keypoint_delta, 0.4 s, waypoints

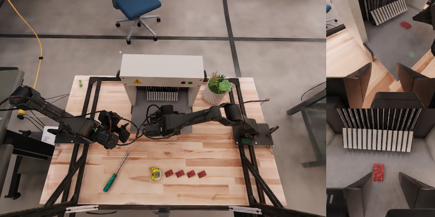R 26 815 348, -4 65 76, 100 1 5, 42. L -196 796 285, 50 65 57, 75 0 -66, 42. Camera 932, 1 91 41, 100 -1 0

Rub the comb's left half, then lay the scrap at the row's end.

R480502512505500504514500498 L500500500503500497497500503
